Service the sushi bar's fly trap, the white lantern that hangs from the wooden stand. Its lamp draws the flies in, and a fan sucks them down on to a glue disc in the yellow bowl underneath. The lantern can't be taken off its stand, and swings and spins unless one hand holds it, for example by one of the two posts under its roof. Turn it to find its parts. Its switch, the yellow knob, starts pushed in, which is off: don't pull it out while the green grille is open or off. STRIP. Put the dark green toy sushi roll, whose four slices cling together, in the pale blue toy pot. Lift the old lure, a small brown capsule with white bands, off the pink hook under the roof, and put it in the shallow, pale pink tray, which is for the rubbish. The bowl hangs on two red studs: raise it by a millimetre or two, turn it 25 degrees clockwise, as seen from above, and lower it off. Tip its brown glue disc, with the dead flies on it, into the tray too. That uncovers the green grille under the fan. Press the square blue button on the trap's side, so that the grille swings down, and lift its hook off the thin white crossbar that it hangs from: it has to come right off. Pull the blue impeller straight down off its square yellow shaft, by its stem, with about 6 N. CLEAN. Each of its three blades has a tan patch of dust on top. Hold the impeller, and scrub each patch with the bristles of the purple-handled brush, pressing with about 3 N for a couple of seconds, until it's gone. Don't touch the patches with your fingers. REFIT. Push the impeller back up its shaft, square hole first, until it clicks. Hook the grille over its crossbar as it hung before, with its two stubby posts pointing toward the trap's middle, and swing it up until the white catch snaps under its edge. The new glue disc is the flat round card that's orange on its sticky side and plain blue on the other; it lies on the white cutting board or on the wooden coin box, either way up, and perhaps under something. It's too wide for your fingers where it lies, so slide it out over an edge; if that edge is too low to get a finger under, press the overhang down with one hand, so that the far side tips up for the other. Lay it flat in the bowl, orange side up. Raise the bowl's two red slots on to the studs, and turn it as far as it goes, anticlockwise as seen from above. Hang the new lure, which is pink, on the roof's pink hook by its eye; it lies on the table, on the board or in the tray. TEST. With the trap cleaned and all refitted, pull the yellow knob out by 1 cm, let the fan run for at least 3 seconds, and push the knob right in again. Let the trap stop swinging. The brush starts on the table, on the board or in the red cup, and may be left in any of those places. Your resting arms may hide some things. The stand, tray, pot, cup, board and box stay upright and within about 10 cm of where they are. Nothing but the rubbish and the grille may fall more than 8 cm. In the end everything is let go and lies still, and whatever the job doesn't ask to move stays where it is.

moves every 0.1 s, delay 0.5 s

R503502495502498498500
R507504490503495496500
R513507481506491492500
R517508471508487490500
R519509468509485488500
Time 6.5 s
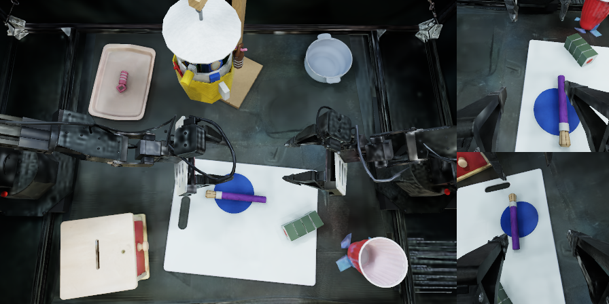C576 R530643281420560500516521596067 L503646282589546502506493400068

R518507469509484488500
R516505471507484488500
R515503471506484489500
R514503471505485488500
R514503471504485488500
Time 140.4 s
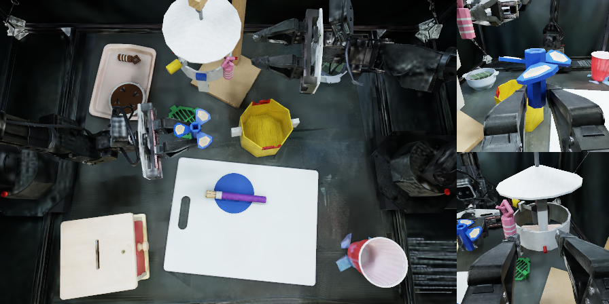C576 R512614326401506509509502600040 L488635293599491514514499401018

R500525475500500488500
R501527474500499487500
R500531468501498485500
R500522477501499489500
R501523477500498488500
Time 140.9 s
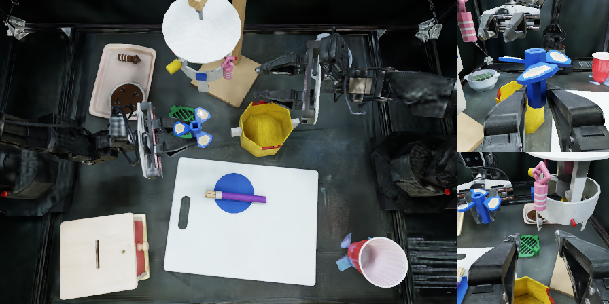C576 R513623314403521511510498599040 L488634293599490514514500401018

R501526475500497485500
R500525472500496485500
R497525470501495485500
R496526470502495484500
R496522474502496485500
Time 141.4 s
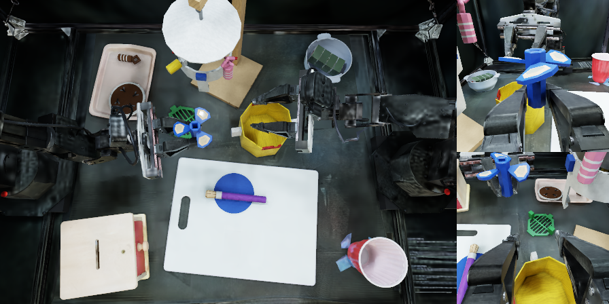C576 R513632302408537509508495600040 L488633293599490514514500401018

R497522473503496485500
R497524472504496484500
R496521475504496486500
R496521474505495485500
R496522473505496484500
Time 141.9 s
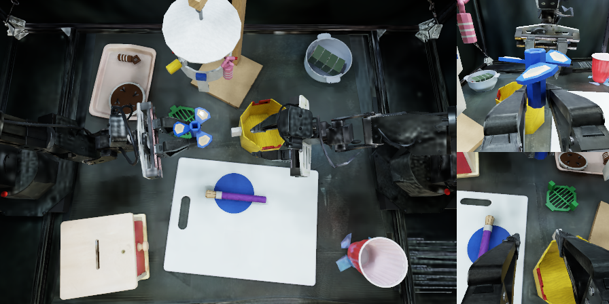C576 R513643290418557504501493600040 L488633293599490514514500401018

R497520475504497486500
R497519475504496486500
R497518478503496487500
R497517479503497487500
R497512485502498491500
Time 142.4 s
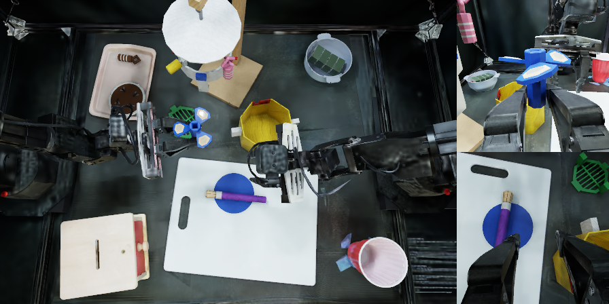C576 R513653278433575503493489599040 L488633293599490514514500401018

R498506493514478494500
R498502499524459496500
R498499500530449497500
R498499500531446497500
R498499500531446497500
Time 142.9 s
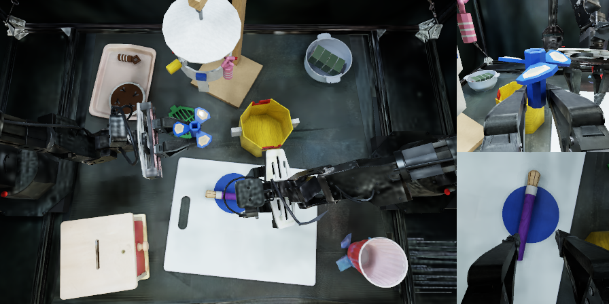C576 R513661267450586504486487598040 L488634293599490514514500401018

R498500500531446497500
R499500500531446497500
R500501500531446497500
R500501501531446497500
R501501502531447497500
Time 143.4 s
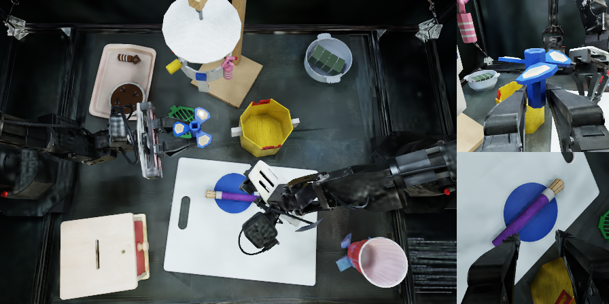C576 R513662266452588505428458555040 L488634293599490514514500401018

R503502502532447497500
R503502502532447496500
R504503502532447496500
R504502502532446496500
R501507503520466497500
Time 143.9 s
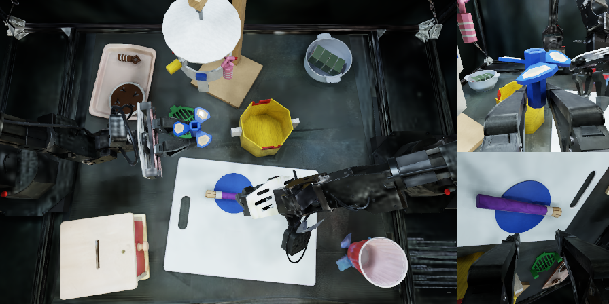C576 R511661266451587505420458457040 L488634293599490514514500401018

R498511504508487498500
R497513506502498499500
R497513506
R496511507
R496510508
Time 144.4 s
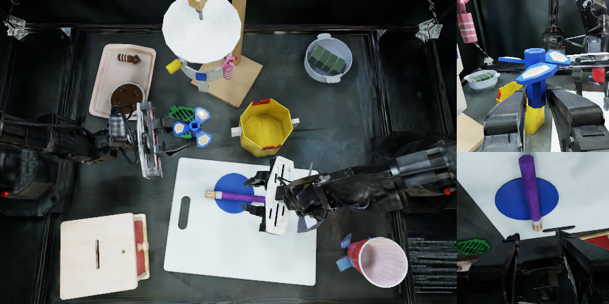C576 R511661265450587505484496401040 L488634293599490514514500401018

R496509508
R496509507
R496506506
R497503506
R497502506
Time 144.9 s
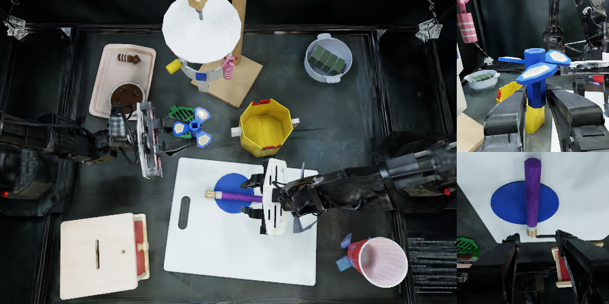C576 R510665264450587504492500400040 L488634293599490514514500401018

R498501506
R498500506
R499501506
R499500506
R500501503
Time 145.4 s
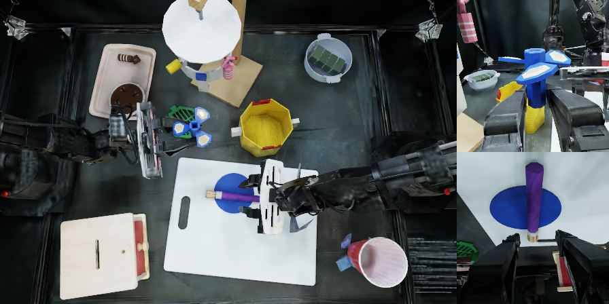C576 R509668264451587504492500400040 L488634293599490514514500401018

hold
hold
hold
R493509500
R485517500501501500500
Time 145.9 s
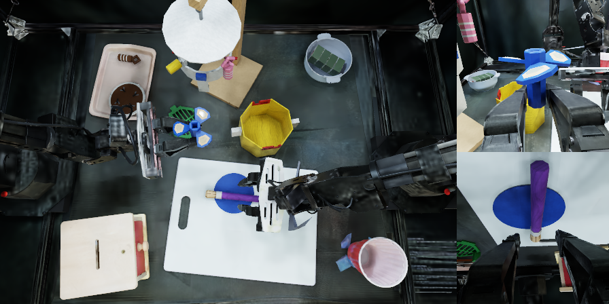C576 R508668266451587505491500400040 L488634293599490514514500401018

R483520500
R484517499
R489513500
R491510501
R495506501
R497502500
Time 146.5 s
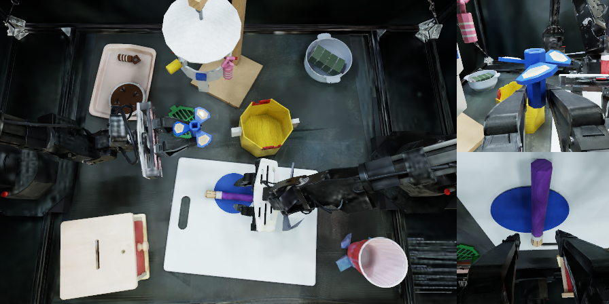C576 R505672266451587506490501401040 L488634293598490514514500401018

hold
hold
R500499500499501500461
R500499500499501500461
R499499500500500500475
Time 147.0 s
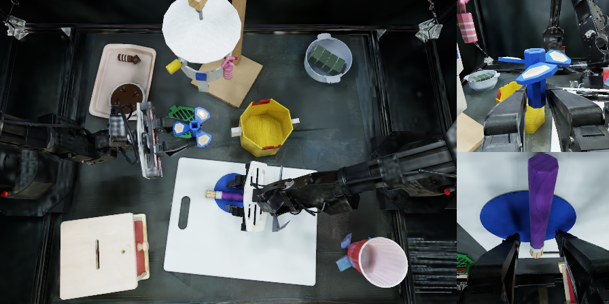C576 R501677266451587506490502401040 L488634293598490514514500401018

R499499501500500500486
R501500500500500500486
R501500500500500500486
R501490500
R501480500
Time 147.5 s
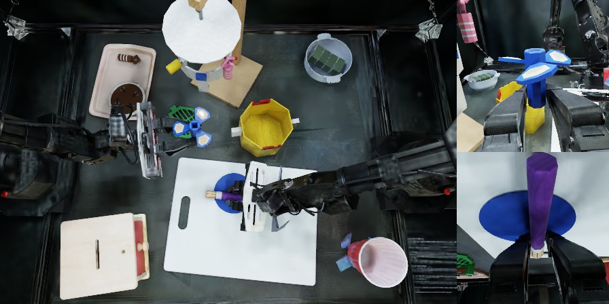C576 R501677266451587506490501401015 L488634293598490514514500401018

R503472500498503502490
R505467499496507503490
R513477498492512504490
R522488498489516504490
R524496497489516504490
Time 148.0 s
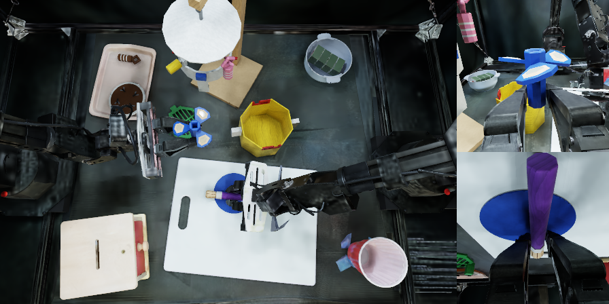C576 R502676266452587506490502401015 L488634293598490514514500401018

R523497496490514504490
R520496497490513503490
R517494498489513503490
R514491501487514503490
R511488504486516504490
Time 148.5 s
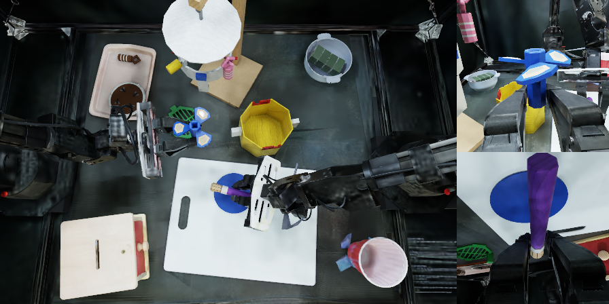C576 R505667267449586507472490405015 L488634293598490514514500401018

R508489506487514503490
R506491507489512502490
R505492506491511502490
R504492506491510502490
R502488508488513502490
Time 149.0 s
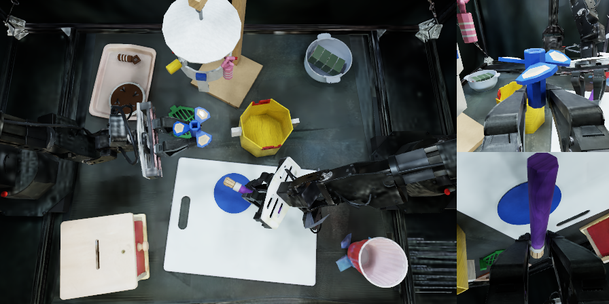C576 R512663267445583504452472417015 L488634293598490514514500401018

R501484511485516503490
R500481512484517503490
R499480512484517504490
R498479511483517504490
R496477510483516505490
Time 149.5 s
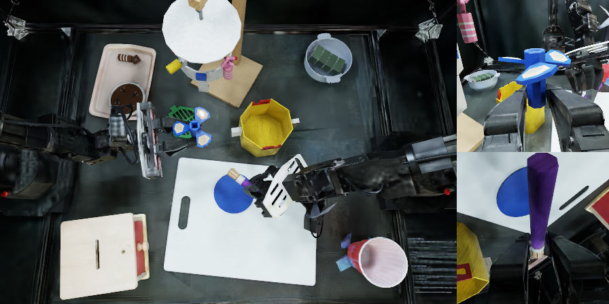C576 R512658270442581501440458432015 L488634293598490514514500401018

R495476511483517505490
R495476511483517505490
R495476511483517505490
R494476511483518505490
R494475510483518505490
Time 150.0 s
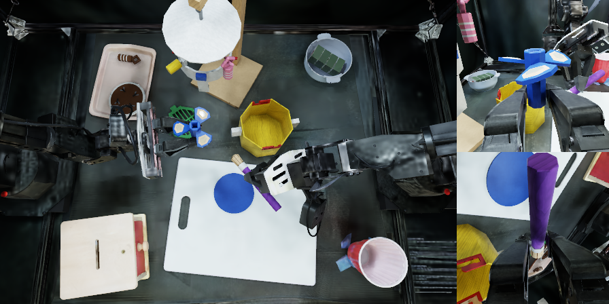C576 R512650275438579497429443460015 L488634293598490514514500401018

R494475510484517505490
R494475511484517505490
R494476512483517505490
R494475512483517505490
R495475512483517505490
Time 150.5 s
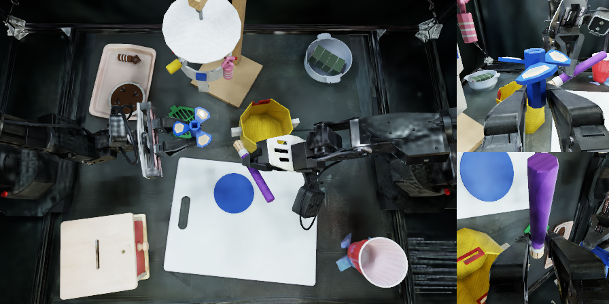C576 R511641281433574496426433494015 L488634293598490514514500401018

R495475511484517505490
R494474511484517505490
R494475512484516505490
R494475513485516505490
R494475512484517505490
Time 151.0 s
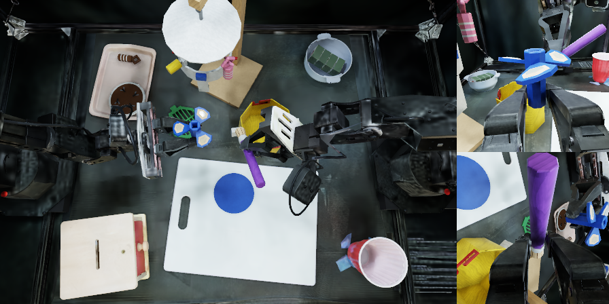C576 R509632286428569497433432529015 L488634293598490514514500401018

R494474511484517506490
R495477510487514505490
R495480509490511504490
R496483508491509504490
R495483507491509504490
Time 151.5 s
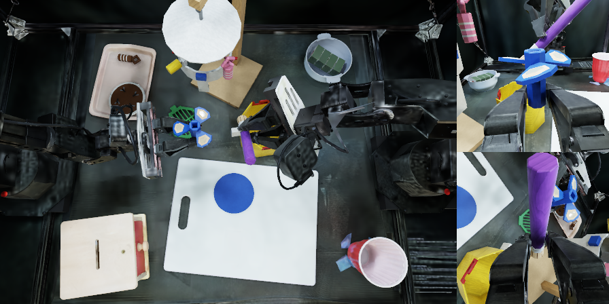C576 R508623291424565500448439560015 L488634293598490514514500401018

R495483507491510504490
R494484506491510504490
R494485506491509504490
R494486505491509504490
R490485507488511505490
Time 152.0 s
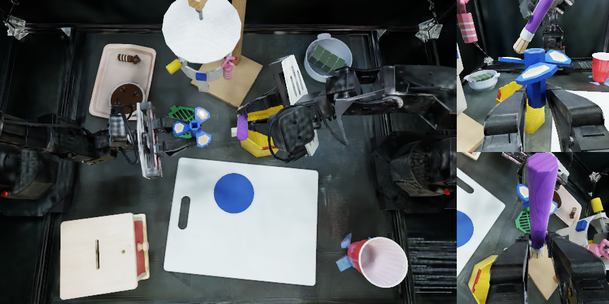C576 R506616295422562504464450579015 L488634293598490514514500401018

R487484508485513505490
R490490506490509504490
R494495503495504502490
R496498501
R496497500
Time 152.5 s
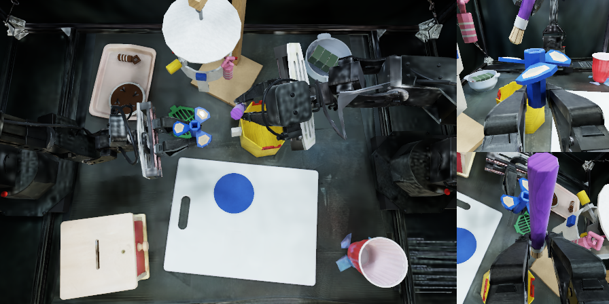C576 R505610297420559507479461589015 L488634293598490514514500401018

R496498501
R496498501
R497498501
hold
hold
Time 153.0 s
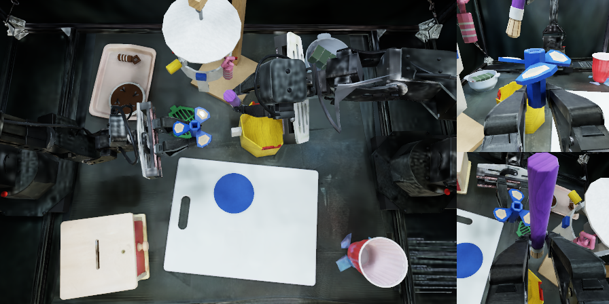C576 R503608299419558508488469594015 L488634293598490514514500401018

hold
R494497501495505502490
R489494503490510504490
R485496502488510504490
R484497500489508504490
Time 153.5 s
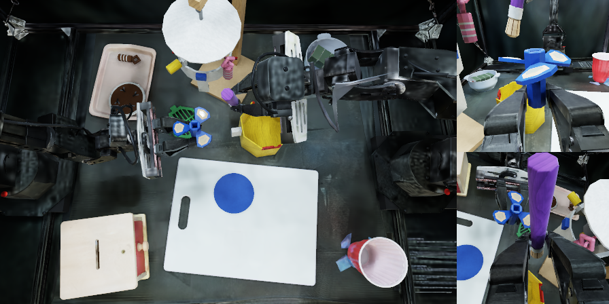C576 R502607299419557508489470595015 L488634293598490514514500401018

R485499497491506504490
R487499496494504503490
R489499495495503502490
R490498494495502502490
R491499494496502503490
R491499494496502503490
